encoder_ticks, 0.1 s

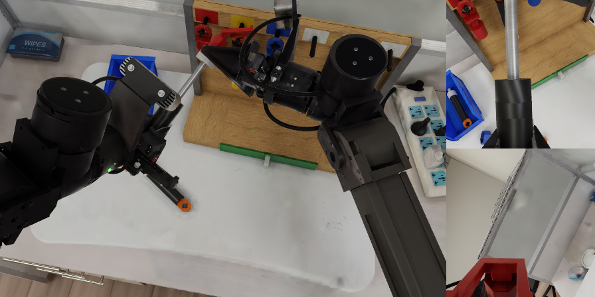R joints 29 117 128 -12 -45 62, 439 78 391, 26 96 -2, 40 -13 -91, 26. L joints -29 85 114 -68 -5 4, 344 138 343, 69 -30 -66, -47 -88 -9, 24. Camera 120 1 817, 40 8 -91, 19 -98 0
2378,3378,3501,1914,1531,2758,26,1724,3010,3349,1278,1987,2099,24

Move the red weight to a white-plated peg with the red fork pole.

2368,3366,3457,1986,1516,2779,0,1749,3010,3349,1276,2040,2099,0
